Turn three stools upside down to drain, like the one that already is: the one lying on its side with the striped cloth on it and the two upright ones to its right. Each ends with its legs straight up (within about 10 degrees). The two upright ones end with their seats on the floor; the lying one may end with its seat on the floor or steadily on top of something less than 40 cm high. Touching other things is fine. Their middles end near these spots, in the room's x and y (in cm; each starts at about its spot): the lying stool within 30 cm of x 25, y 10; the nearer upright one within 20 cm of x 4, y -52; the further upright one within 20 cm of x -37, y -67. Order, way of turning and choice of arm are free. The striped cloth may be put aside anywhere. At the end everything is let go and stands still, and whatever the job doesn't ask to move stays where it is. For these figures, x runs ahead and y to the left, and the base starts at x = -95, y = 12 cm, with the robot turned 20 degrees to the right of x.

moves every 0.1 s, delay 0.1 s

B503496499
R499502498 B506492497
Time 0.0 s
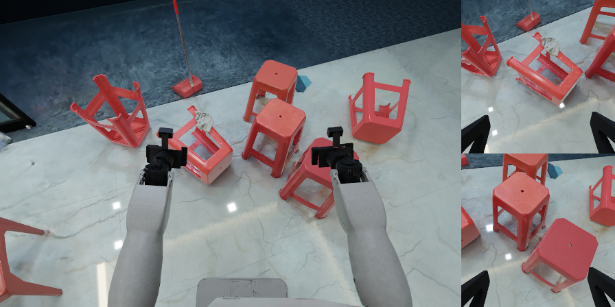C559 R590685365510563577599484500089e579652215 L444683366495561579599514496089e449652215 E500560

R499502498 B509489496
R499502499 B512486496
B513485496
B513485495
B513484495
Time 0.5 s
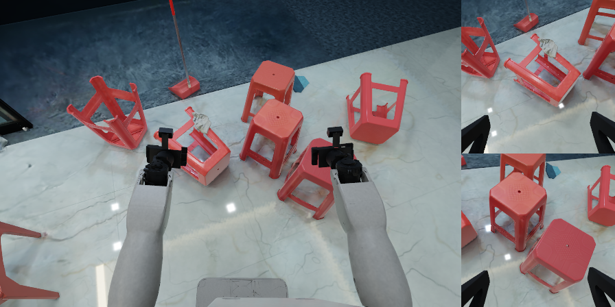C560 R590687366509563577599484501089e581654215 L445685365494561579599514497089e451654213 E500560

B512484495
B512484495
B512485495
B513485495
B513485496
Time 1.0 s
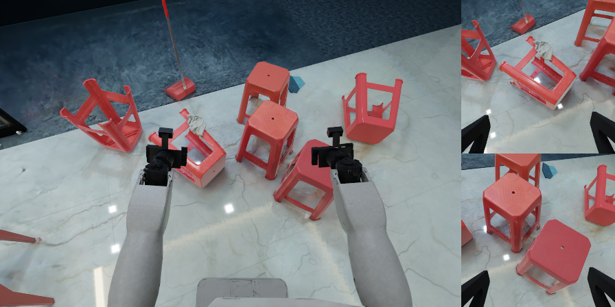C560 R593682361510563577599484501089e583649211 L448681361494561579599514497089e453649210 E500560

B513485496
B513484495
B513484495
B513484495
B513484495
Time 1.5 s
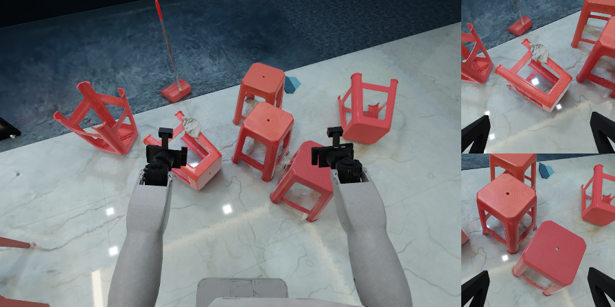C560 R591682358509563577599484501089e582649208 L446681358494561579599514497089e451649206 E500560

B513485495
B512485495
B512485496
B512485496
B513485495
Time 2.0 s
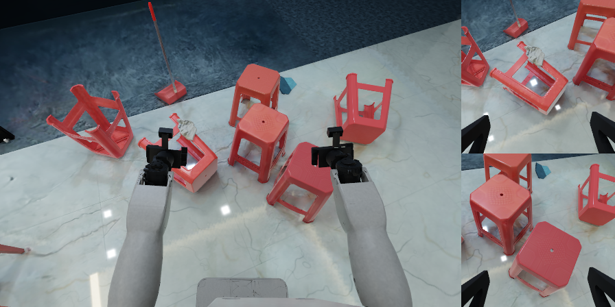C559 R588681365510563577599484501089e578648215 L443679366494561579599514497089e448648214 E500560

B513484495
B513484495
B513484495
B513484495
B513485495
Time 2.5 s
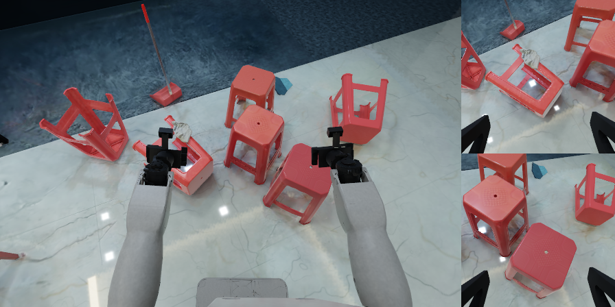C560 R590684366510563577599484500089e579651215 L445682367495561579599514496089e449651215 E500560

B513485495
B512485496
B512485496
B512485495
B513484495
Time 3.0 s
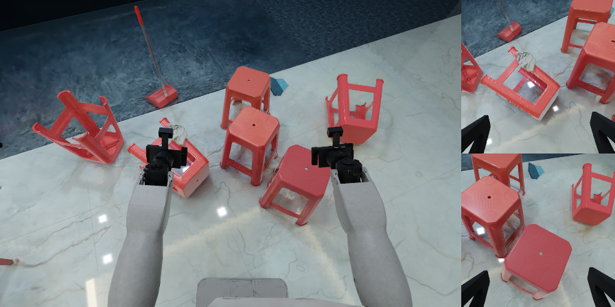C561 R591683360510563577599484501089e581650209 L445681360494561579599514497089e451650208 E500560

B513484495
B513484495
B513484495
B513485495
B513485495
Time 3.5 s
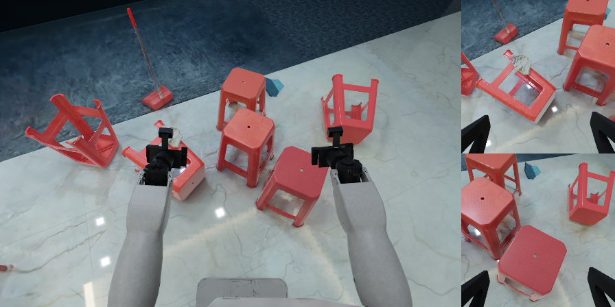C561 R588686360509563577599484501089e578653209 L442684359494561579599514497089e448653208 E500560

B513485496
B512485496
B512485496
B512485495
B513485495
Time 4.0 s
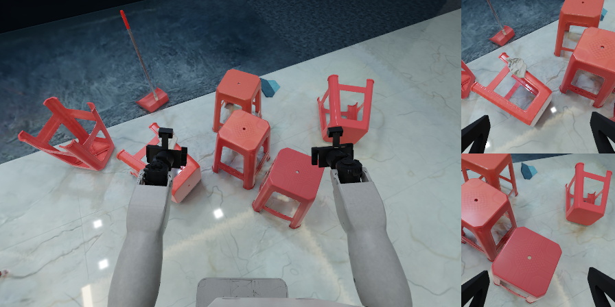C560 R593687361509563577599484502089e584654210 L447685360494561579599514497089e454654208 E500560

B513484495
B513484495
B513484495
B513484495
B513485495
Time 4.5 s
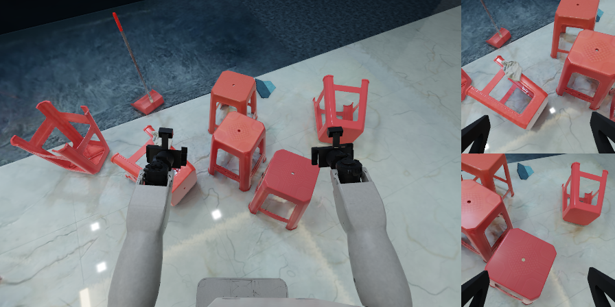C560 R590682362511563577599484500089e579649211 L445680364495561579599514496089e448649212 E500560

B513485495
B513485496
B513485496
B513485495
B512484495
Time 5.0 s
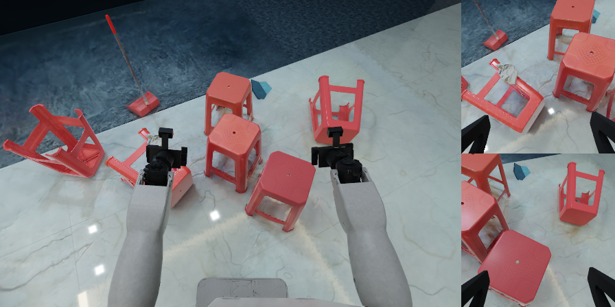C561 R586684359509563577599484501089e577651208 L441683358494561579599514497089e447651207 E500560

B512484495
B512484495
B513485495
B513485495
B513485496
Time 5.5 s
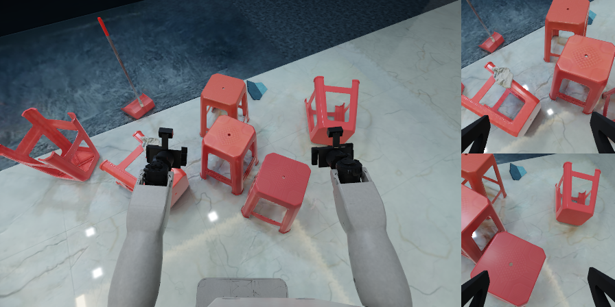C561 R591684360508563577599484503089e584651210 L446683358493561579599514499089e454651206 E500560

B513485495
B513485495
B513485495
B513484495
B513484496
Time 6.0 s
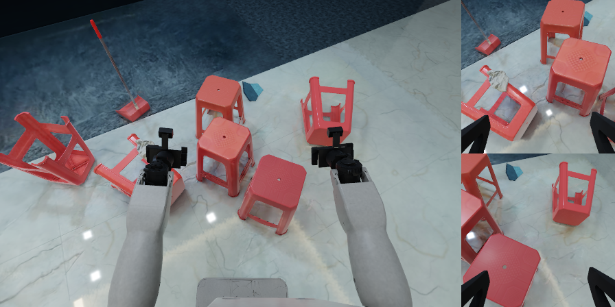C561 R589685359509563577599484502089e581652209 L444683359494561579599514498089e450652207 E500560

B513484496
B513485495
B513485495
B512485495
B512485495
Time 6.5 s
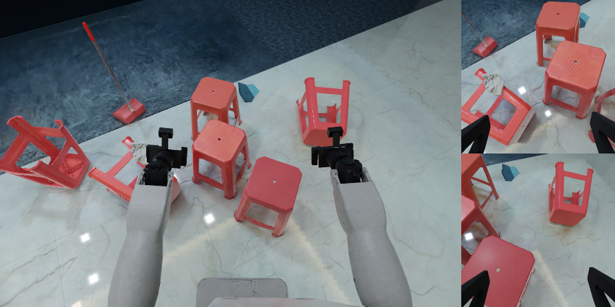C560 R594683359509563577599484501089e585650208 L448681358494561579599514497089e454650207 E500560

B512485495
B513485495
B513485495
B513484495
B513484495
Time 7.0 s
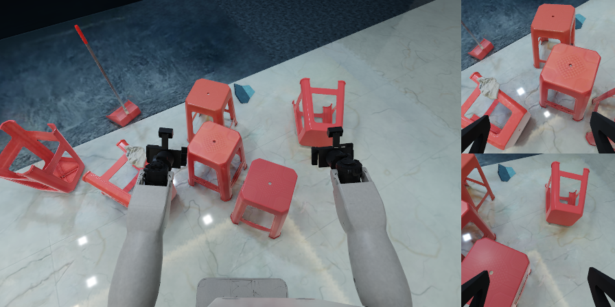C561 R589683360510563577599484500089e579650209 L444681361495561579599514496089e448650209 E500560

B513484495
B513485496
B513485496
B513485495
B513485495
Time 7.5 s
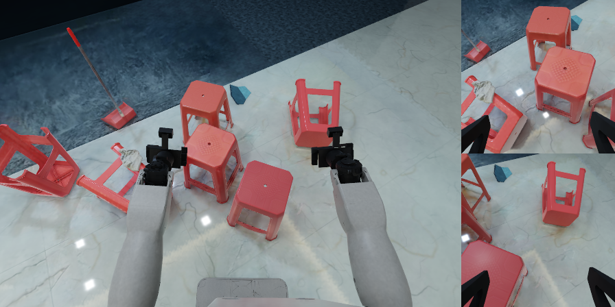C560 R589680361510563577599484501089e579647210 L444679361494561579599514496089e448647210 E500560

B513485495
B513485495
B513484495
B513484495
B513484495
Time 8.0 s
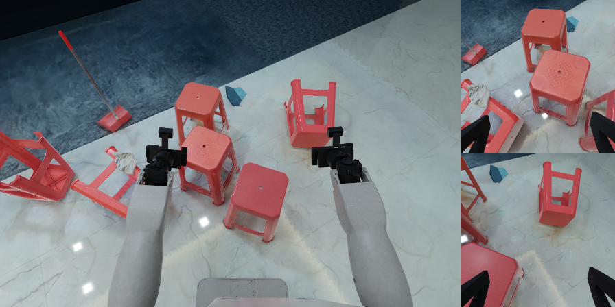C561 R593685358509563577599484501089e584652207 L448683357494561579599514497089e454652206 E500560

B513485495
B512485496
B512485496
B512485495
B513485495
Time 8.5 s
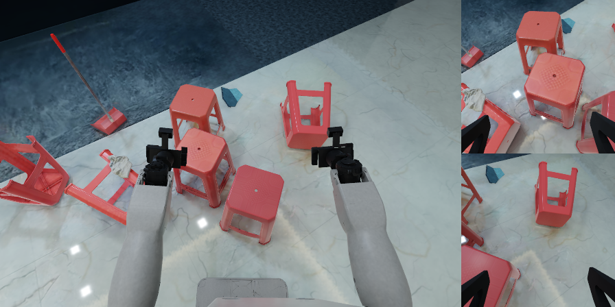C560 R590683361510563577599484501089e581650210 L445681361494561579599514497089e450650209 E500560

B513485495
B510489497
B507492498
B504496499
hold
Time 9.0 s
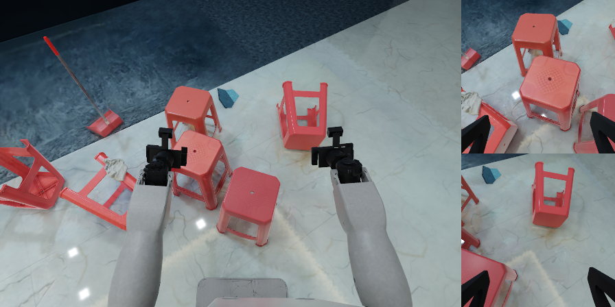C561 R587684361509563577599484502089e579651211 L442682360493561579599514498089e449651208 E500560

hold
hold
hold
R499504497503498497460 L508506500501502502500
R497507493507497494460 L515513500502504504500
R494515487509495491470 L524520500503507506500
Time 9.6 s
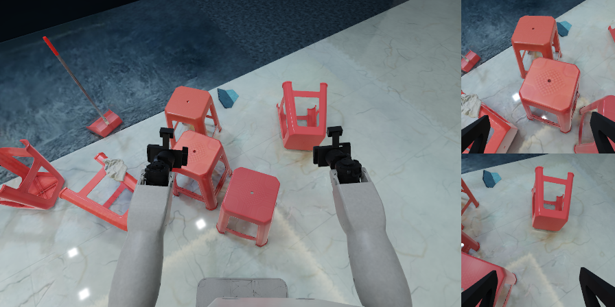C561 R585683362509557581598481503054e579651209 L445683361495559581599516495089e448651208 E500560

R495523482509495489491 L525525498503508507500
R498518486505497493500 L514518498501505505500
R498515487506497494500 L513518498501504505500
R496513488510495491500 L519520500503506507500
R497512490508496492500 L519517500502505505500
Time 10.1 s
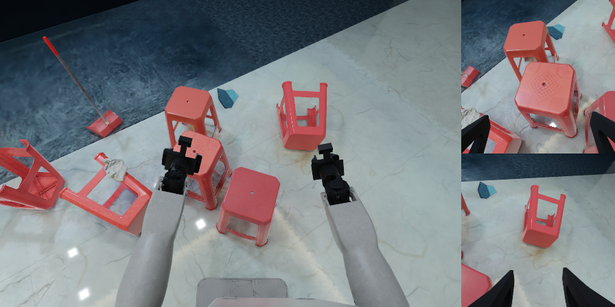C561 R583689357510544589594467505044e582650200 L455692360497555583596525487089e448651207 E500560

R497519486506496492500 L517518499502505504500
R496518486509495490500 L520518502504507506500
R496514489507496493500 L519515502502506505500
R498516487507496493500 L517518500502505505500
R496515487510495490500 L519519501504506507500
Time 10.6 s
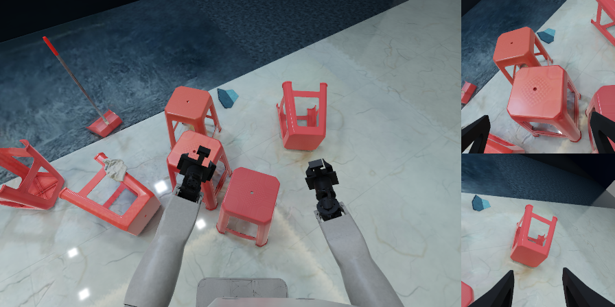C561 R581695352508526596588452505044e585649196 L466702360502551586591535477089e448651208 E500560

R496514490507496493500 L517515501502505505500
R497517487506496493500 L518518499502505505500
R495514487510495490500 L520520500504506507500
R496513490507496492500 L517516500503505505500
R497516490506496493500 L515519497503505505500
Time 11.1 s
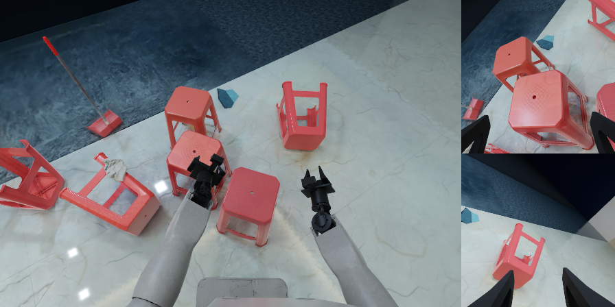C561 R578701346504511599580440503044e587649195 L476710359506547588585545471089e449651211 E500560

R495512490511495491500 L516522497505506508500
R497512492507496493500 L516519497502505506500
R497514492507496492500 L514521495502504505500
R494510491511495490500 L515522495505505507500
R496512494507496493500 L515519496503505506500
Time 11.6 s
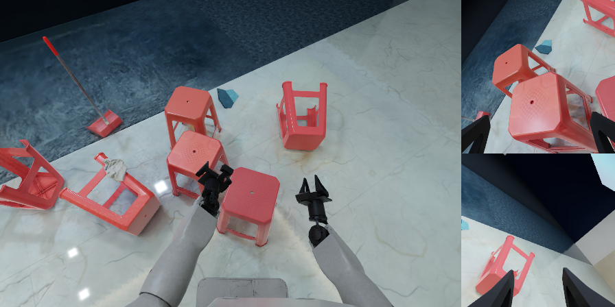C561 R575707340496492600569428497044e588649197 L484721357509541591575557467089e450651213 E500560

R497513492507496493500 L515521493503505505500
R495512490511495490500 L514524492506505507500
R496512494507496493500 L510520495503504506500
R497514493507496493500e489503516 L512522492503503506500
R494514489511495490500e485504522 L514523491506504507500
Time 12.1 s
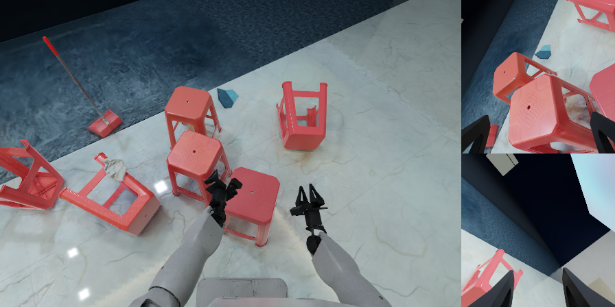C561 R572713335487481597560421492044e587650203 L490731353512537592567566465089e453651217 E500560

R495515493507497494500 L512520493503504505500
R487518490504496494500 L512522490503504506500
R490510492505498497500 L506512495503502504500
R483520481504497495500e443530484 L509521493503503505500
R484523481503498497500e457531483 L504519493503502504500
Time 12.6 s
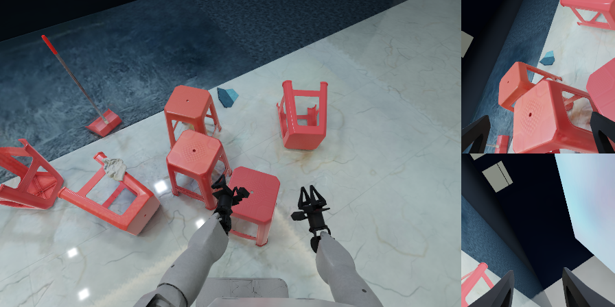C560 R573714331478469592549415483044e575654205 L498736348515530594558575467089e456654217 E500560

R488520485503499500500e474531483 L500516495
R490512492504499501500 L498511496
R491518489503498496500 L502520491503502504500
R498516490505499496500 L503520492503502504500
R495521486502498495500 L506529486503503505500
